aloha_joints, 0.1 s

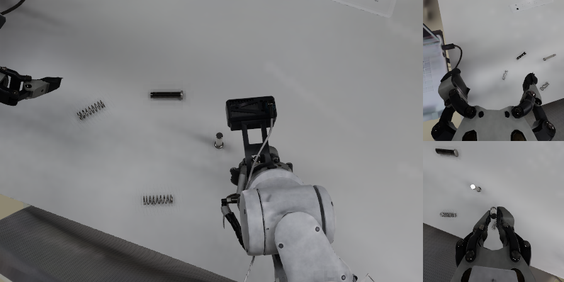R joints -59 -76 48 -101 -71 19 80, 441 -29 99, 45 22 -87, 44 -90 -1, 12. L joints 88 -74 -111 -116 57 -26 -65, 455 345 202, 77 -22 -60, -28 -96 0, 120. Camera 237 -25 926, 25 9 -96, 34 -94 0
[1.535, -1.299, -1.941, -2.032, 0.997, -0.453, -1.128, 1.00, -1.033, -1.323, 0.835, -1.759, -1.243, 0.339, 1.393, 0.10]

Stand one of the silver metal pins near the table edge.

[1.535, -1.299, -1.941, -2.032, 0.997, -0.453, -1.128, 1.00, -1.078, -1.338, 0.743, -1.820, -1.339, 0.495, 1.410, 0.00]
